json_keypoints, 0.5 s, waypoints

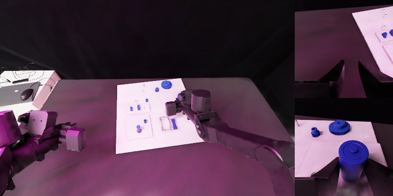R 545 -144 53, 86 17 -48, 19 -98 0, 28. L 369 273 161, 76 -11 -64, -15 -99 0, 20. Camera 185 7 548, 60 1 -80, -1 -100 -3
{"right": {"points": [441.5, -164.3, 110.4, 540.1, -120.1, 52.9, 549.4, -167.5, 52.7]}, "left": {"points": [278.7, 286.8, 238.1, 366.5, 253.3, 160.8, 372.5, 292.9, 160.9]}}

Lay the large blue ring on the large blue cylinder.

{"right": {"points": [441.6, -164.3, 110.5, 538.6, -111.8, 53.0, 551.1, -175.9, 52.7]}, "left": {"points": [278.5, 286.8, 238.3, 366.2, 252.8, 161.1, 372.4, 293.4, 161.2]}}
